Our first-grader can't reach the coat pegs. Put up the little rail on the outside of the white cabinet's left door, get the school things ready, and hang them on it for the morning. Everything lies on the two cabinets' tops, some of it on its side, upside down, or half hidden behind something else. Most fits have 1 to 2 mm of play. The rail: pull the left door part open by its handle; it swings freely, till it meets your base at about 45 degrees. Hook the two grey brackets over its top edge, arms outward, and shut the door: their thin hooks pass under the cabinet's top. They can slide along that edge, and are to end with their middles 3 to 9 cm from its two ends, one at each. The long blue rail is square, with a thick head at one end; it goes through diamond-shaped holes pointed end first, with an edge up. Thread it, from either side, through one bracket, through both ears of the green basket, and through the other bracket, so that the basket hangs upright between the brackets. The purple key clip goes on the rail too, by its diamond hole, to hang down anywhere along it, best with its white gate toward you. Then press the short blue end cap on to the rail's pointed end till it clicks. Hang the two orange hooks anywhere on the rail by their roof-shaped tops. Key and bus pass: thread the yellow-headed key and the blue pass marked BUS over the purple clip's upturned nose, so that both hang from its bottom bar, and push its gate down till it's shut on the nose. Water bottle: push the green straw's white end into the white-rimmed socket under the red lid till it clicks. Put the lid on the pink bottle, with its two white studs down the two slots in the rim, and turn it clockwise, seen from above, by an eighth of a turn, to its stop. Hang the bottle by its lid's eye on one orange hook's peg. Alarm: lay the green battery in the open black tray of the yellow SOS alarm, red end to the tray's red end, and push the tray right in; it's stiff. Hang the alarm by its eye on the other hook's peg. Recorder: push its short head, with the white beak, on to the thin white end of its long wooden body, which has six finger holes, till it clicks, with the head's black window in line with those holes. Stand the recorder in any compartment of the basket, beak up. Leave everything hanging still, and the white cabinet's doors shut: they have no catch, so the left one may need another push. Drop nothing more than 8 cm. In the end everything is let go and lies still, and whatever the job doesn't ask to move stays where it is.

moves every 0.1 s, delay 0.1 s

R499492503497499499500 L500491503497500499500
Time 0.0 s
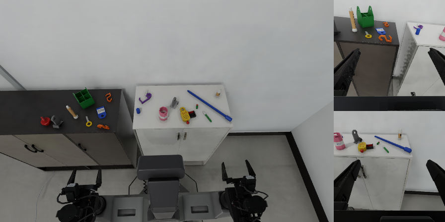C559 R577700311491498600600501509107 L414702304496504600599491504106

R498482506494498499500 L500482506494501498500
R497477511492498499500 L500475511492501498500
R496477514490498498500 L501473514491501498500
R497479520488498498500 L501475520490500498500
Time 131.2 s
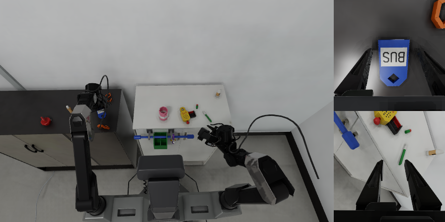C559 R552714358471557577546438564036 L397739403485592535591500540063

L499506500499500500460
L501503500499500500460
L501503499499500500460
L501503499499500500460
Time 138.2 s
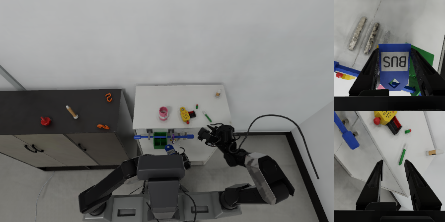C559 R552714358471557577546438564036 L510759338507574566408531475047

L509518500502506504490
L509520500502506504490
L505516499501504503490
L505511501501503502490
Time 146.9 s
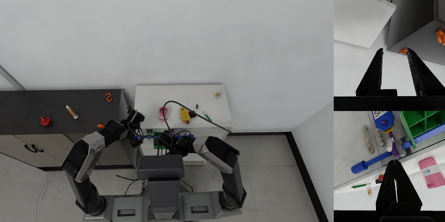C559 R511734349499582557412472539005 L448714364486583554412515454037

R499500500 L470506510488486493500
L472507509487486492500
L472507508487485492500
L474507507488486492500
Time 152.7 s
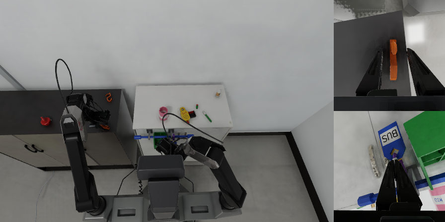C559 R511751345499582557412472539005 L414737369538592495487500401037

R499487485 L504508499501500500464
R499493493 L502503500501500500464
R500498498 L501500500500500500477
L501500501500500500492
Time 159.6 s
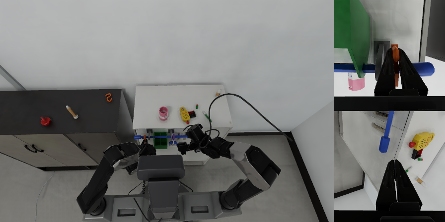C559 R534720348484581557474441577004 L470750357500553585400504498009

L500508503
L500507502
L500507500
L500507498
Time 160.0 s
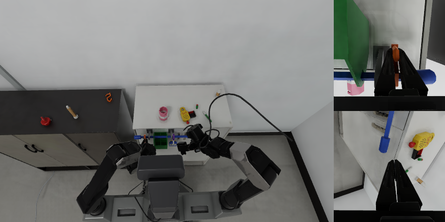C559 R534720348484581557474441577004 L470753358500552585400504497009

L500507497
L500505497
L500504498
L499504498
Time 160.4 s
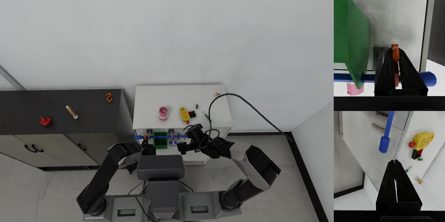C559 R534720348484581557474441577004 L470753358500551586400505497009

L499504498
L499504498
L499504498
L499504498
L499504498
L500501500500500500492
L500499501
L500499501500500500522
L500500501500500500522
L500499501501500500517
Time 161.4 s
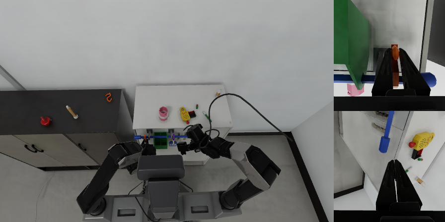C559 R534720348484581557474441577004 L470754358500552585400504497028

L501496501
L501495502
L501495502
L501496501
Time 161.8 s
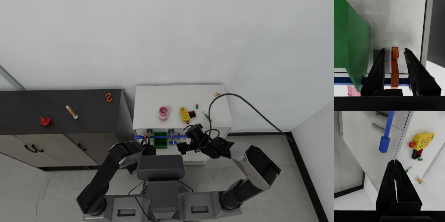C559 R534720348484581557474441577004 L470754358500552585400504497030

L500491488
L500484476
L500476473500500496500
L498472478500499492500
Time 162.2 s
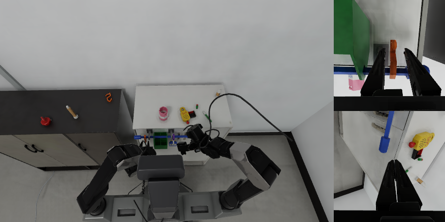C559 R534720348484581557474441577004 L470748350501552586400508496030

L494467486501496487500
L493466490502496485505
L491466493502495483506
L489468495502494482505
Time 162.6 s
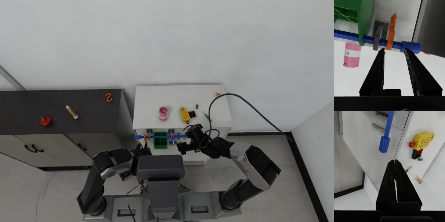C559 R534720348484581557474441577004 L467735347506548587405529490035

L489474499501492482500
L488480502500491483500
L488485506500490484500
L488487507500490483500
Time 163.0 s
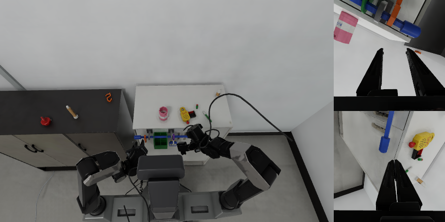C559 R534720348484581557474441577004 L463728348506545589417552479036

L488490508499490483500
L486491509499489484500
L486493510499488484505
L488494511499488484505
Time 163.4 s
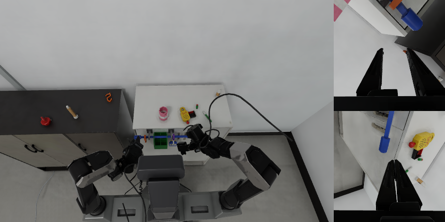C559 R534720348484581557474441577004 L458725351503545589435569467039

L488494512499488484500
L488494513499488484500
L488495514500488485500
L488496514500488485500
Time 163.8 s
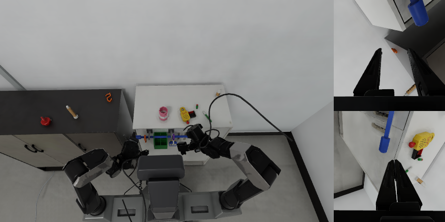C559 R534720348484581557474441577004 L454724354499546589455579459040

L487498513499488484500
L487499514499488485500
L487498514500487485505
L488499515500487485505
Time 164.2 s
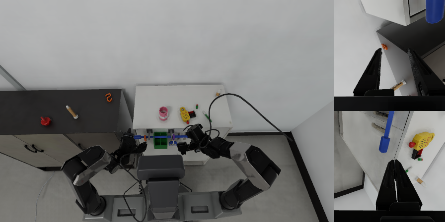C559 R534720348484581557474441577004 L448723360494546588485587453043

L488500515500488485500
L487500515500488485500
L487500514500487485500
L487500514500487485500
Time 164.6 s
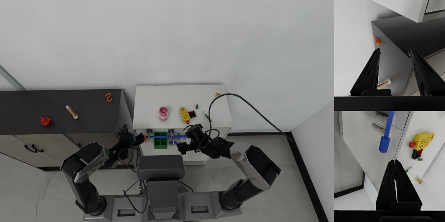C559 R534720348484581557474441577004 L444723364489547587510588454045

L488500515501488485500
L487500515501488485500
L487501515501488485505
L486500515501487485505
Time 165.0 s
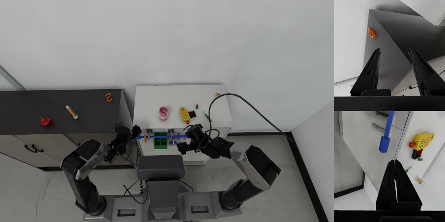C559 R534720348484581557474441577004 L438723370485549586539583460048

L487500515501487485500
L487500515502488485500
L487500515502488485500
L486501515502488485500
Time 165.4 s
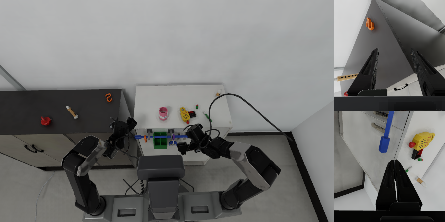C559 R534720348484581557474441577004 L433723375481550585563573472049

L487500515503488485500
L486501515503488485500
L487501516502488485500
L486501517502488485500
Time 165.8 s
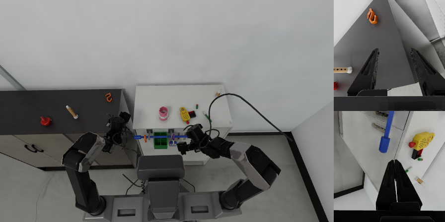C559 R534720348484581557474441577004 L429723380478550584579560485049

L487501518503488485500
L486502518503488485500
L487504518503488485500
L486503519503488485500
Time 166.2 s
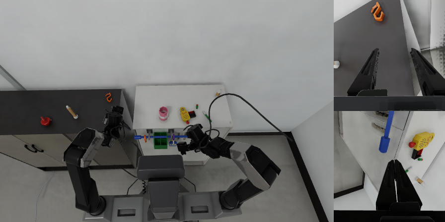C559 R534720348484581557474441577004 L424724386475551583591541502049

L486504522504488485500
L486505523504488485500
L487508527504488486500
L487510530504489486500
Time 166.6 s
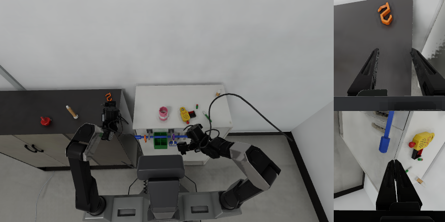C559 R534720348484581557474441577004 L418725394473551581596520520049

L488511530504490488500
L489510525503492491500
L493508521503494493500
L495505513502497495500
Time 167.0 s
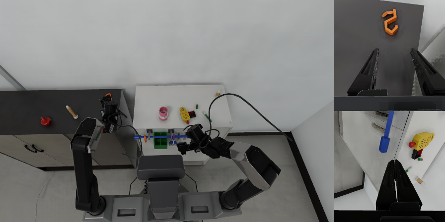C559 R534720348484581557474441577004 L414729405471550581595505531049

L496505510501498497500
L496504510
L496505510
L496505508500499498500
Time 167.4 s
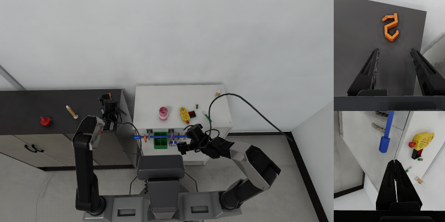C559 R534720348484581557474441577004 L413731408471550581595503532049

L496504508
L497504507
L497504507501498499500
L497504506
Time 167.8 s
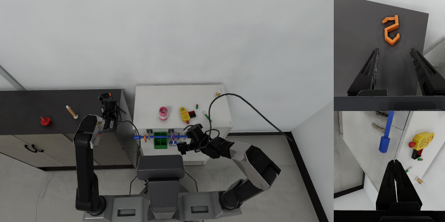C559 R534720348484581557474441577004 L412732410471550581594501533049

L498502504
L498500502
hold
hold
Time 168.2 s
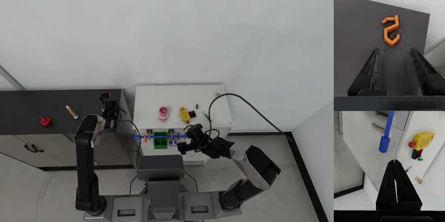C559 R534720348484581557474441577004 L412732411470550581594500534049

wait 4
L496507510
L492512520500501499500
L491515520
L493512515
L497508513
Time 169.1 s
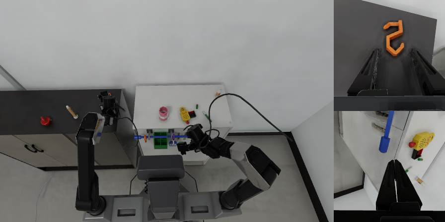C559 R534720348484581557474441577004 L409737418471550581594499534049

L497508513
L498506508499500500460
L499503503499500500460
L500500500500500500464
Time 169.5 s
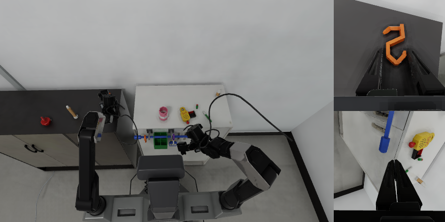C559 R534720348484581557474441577004 L408738421471550581594499534028

L501501499500500501473
L501501499499501501473
L501501500499501500473
L501488499
L501476497
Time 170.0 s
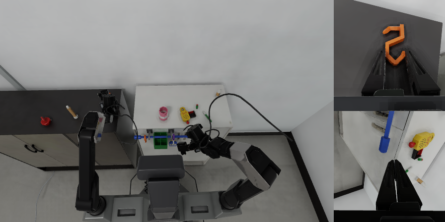C559 R534720348484581557474441577004 L408738421471551581594500534028

L501468497
L501462499
L501476499
L501489500
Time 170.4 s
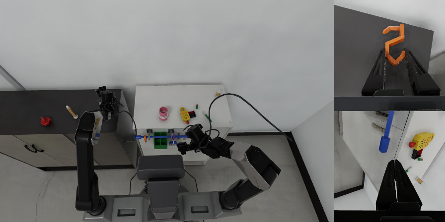C559 R534720348484581557474441577004 L408727420471551581594499534028

L501498500
hold
hold
R506501506497506504505 L509497488499500496490
R512501512495512508505 L518495476498500492490
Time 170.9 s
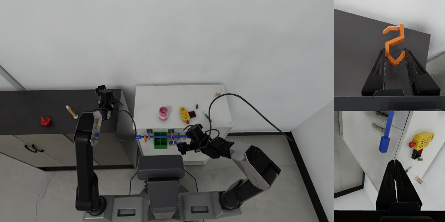C559 R534720349484581556477442578005 L408727419471552580594498535028

R517501517495516509508 L525494470497501489490
R518501517494516509506 L526493470497501489490
R518502517494516509509 L525495471496500489490
R518501517494516509507 L527496471496500488490
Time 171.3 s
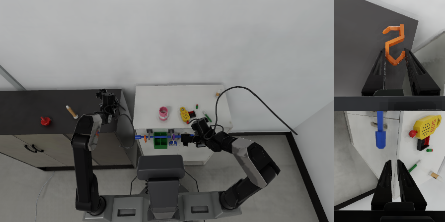C559 R541720356484584552505448585016 L419726407481560578591482536028

R518502517494516509510 L528496472496500488490
R518502517495516509507 L528496472496500488490
R518503517495516509509 L528496473496500487490
R518503516494516509506 L529497474496500487490
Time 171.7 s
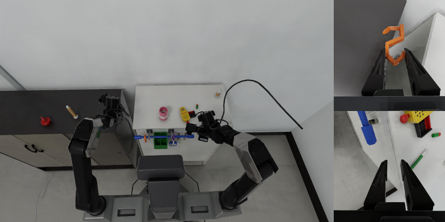C559 R547720362484586549530457585028 L430725397491566575586467539028

R518502517494516509509 L529498474496499488490
R519502517495516509506 L530498474495499488490
R519502517495516510505 L530498474495500488490
R519503517495515510500 L530497475495500488490
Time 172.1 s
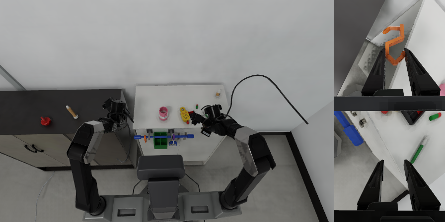C559 R553720368482587546553469579036 L441724388502570571578455543028

R519503517495515510500 L530498475494499488490
R519503517495515510500 L531498476494499488490
R519503517495515510500 L531498477494499488490
R519503518495516510500 L531498477493499488490
